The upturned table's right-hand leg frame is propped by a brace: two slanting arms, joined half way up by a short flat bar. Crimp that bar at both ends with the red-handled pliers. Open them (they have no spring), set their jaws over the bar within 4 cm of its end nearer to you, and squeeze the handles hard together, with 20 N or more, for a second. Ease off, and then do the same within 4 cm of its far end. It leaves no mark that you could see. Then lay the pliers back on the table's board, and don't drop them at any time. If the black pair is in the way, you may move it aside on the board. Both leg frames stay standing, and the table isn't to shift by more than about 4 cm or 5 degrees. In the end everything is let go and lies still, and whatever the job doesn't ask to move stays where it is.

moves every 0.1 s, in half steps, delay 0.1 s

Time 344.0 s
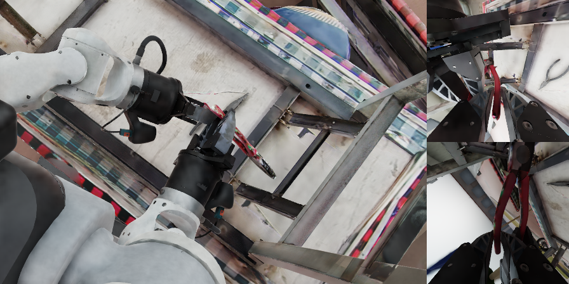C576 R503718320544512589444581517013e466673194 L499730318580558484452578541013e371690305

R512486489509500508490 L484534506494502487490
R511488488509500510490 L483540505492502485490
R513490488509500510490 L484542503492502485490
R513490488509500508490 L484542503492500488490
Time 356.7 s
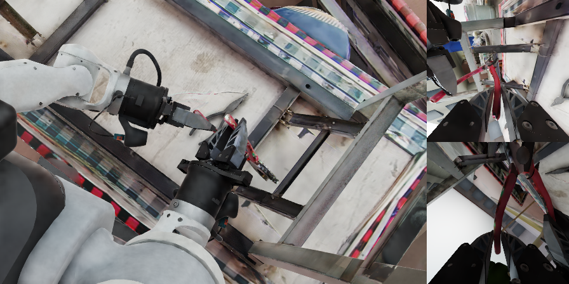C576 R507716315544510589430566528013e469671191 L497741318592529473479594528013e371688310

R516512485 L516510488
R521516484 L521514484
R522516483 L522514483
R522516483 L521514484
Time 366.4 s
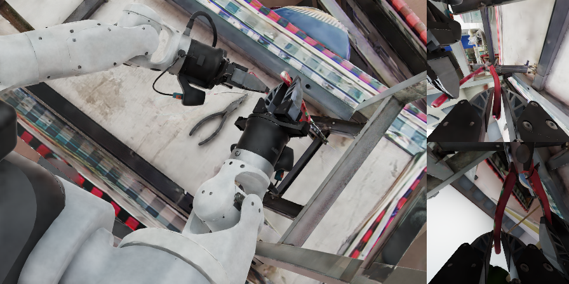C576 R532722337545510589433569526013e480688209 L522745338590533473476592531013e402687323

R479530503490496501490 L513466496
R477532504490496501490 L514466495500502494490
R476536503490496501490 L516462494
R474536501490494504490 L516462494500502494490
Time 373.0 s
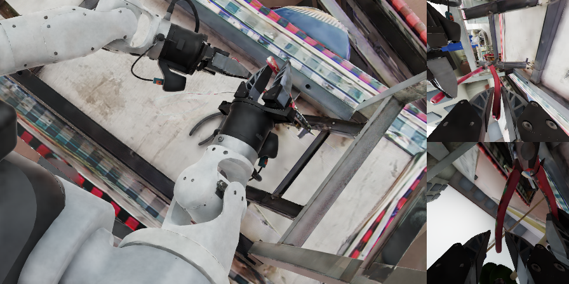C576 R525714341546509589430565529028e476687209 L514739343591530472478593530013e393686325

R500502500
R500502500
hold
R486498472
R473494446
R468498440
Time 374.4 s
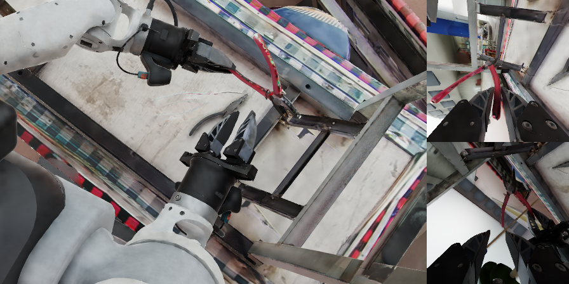C576 R508709316546509588430565530029e468668189 L505738346591532476468595504013e385687322

R458494447 L468504507480490507490e470490505
R475500469 L461510505477490510490
R491502490 L457510506470488511490
Re510500496 L449516508468486512490
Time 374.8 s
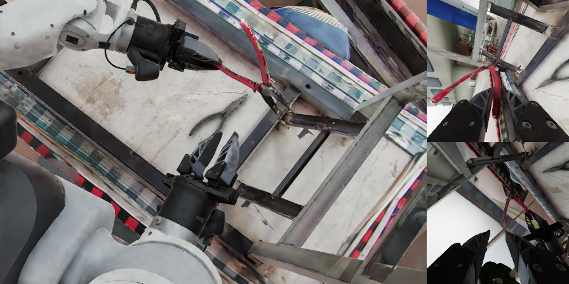C576 R502708308546510588430565529029e466661184 L498739348592534478462591484013e379686321

Re511500498 L450518510468484512490
L450520510468484512490
L449524508468484512490e467488500
L449528508468484512490e470486503
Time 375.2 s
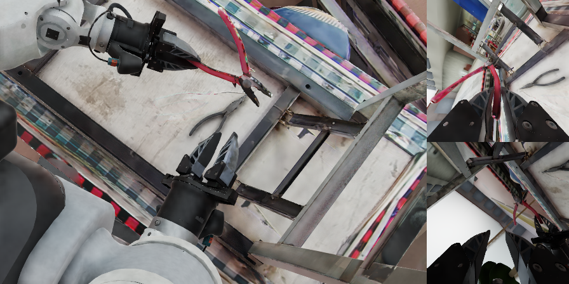C576 R502708308546510588430565529029e467661184 L488742351591537480458581458013e373685319

L449532506469486514490
L452536503469486514490
L452540506468484512490
L453542507467484514490
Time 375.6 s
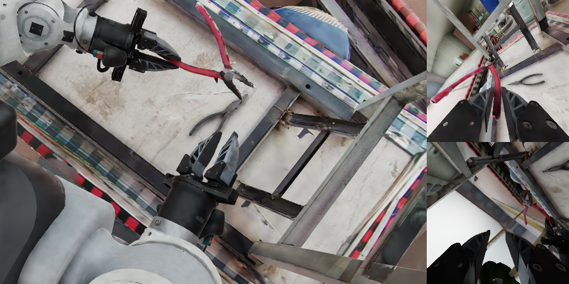C576 R502708308546510588430565529029e467661184 L479748353590540482458565437013e368683319

L451544509467484514490
L456546507468484512490
L459548508469484514490
L464550505467484514490
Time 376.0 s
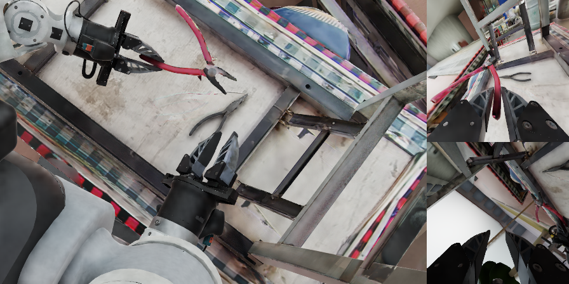C576 R502708308546510588430565529029e468661184 L470756354588544482462544419013e367683319

L469550504468484512490
L473554506468484512490
L476556506468484512490
L483560505478490509490
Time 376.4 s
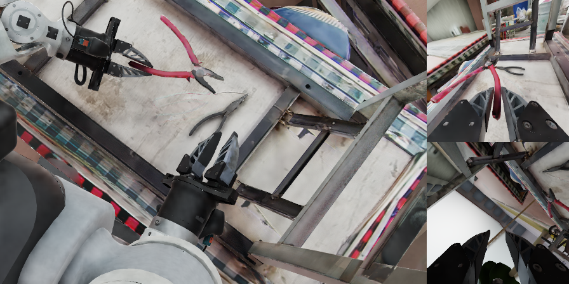C576 R502708308546510588430565529029e468661184 L464767355586548482469520407013e371684319

L487560504490496504490
L493552501494498503490
L493546498
L494532500497500503490
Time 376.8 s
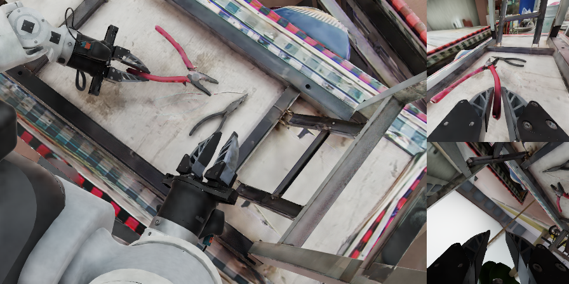C576 R502708308546510588430565529029e468661184 L461777356586548482473512404013e380687321

L496526498
L497522497
L499520496
L497516497
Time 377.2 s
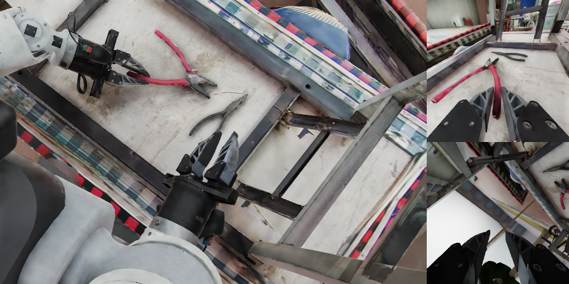C576 R502708308546510588430565529029e468661184 L461782356585549482473511404013e389687323

L499512499
L497514497
L496514496
L497514497
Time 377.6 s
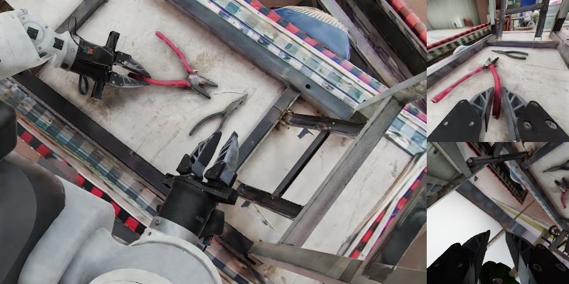C576 R502708308546510588430565529029e468661184 L461784357586548482474511404013e397686325

L496512496501500504490
L495508494
L495506494
L495504494
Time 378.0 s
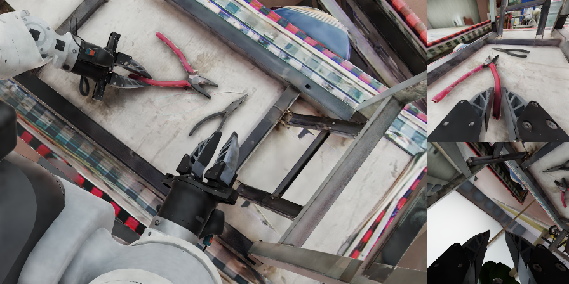C576 R502708308546510588430565529029e468661184 L461785357585550483474511404013e400685326

L495504494
L496504493
L496504493
L496504496
L497502497
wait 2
L499502499500500500519
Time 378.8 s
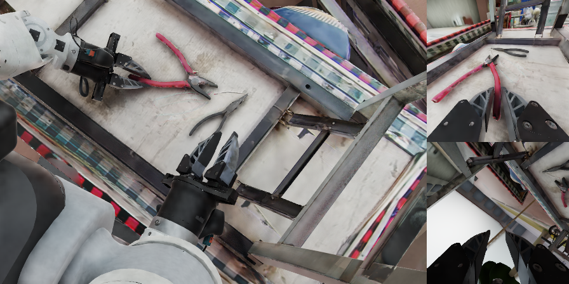C576 R502708308546510588430565529029e468661184 L461786356585550483474511404013e400685326

L499500499500500500519
L500500500500500500516
hold
hold
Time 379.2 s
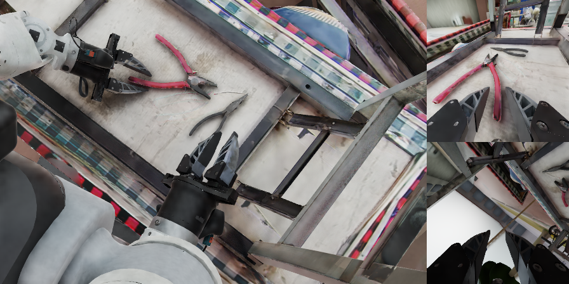C576 R502708308546510588430565529029e468661184 L460786356585550482474511404030e398686326

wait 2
L494466503
L489430502
L473402497e317490454
L468390491e345474464
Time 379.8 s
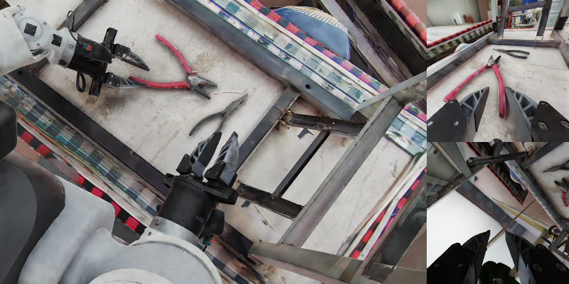C576 R502708308546510588430565529029e468661184 L459781358584551484475511404031e384686322

L459396493e380464476
L457414500
L474454501
L490486501
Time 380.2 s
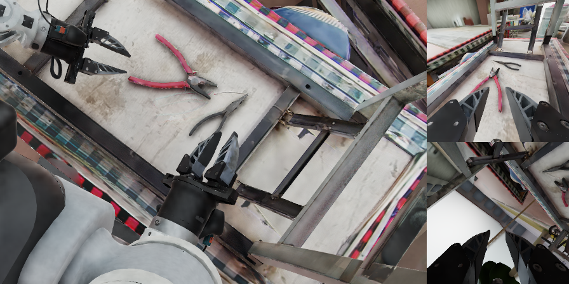C576 R502708308546510588430565529029e468661184 L452762358585550483474511404031e362680318

hold
hold
hold
hold
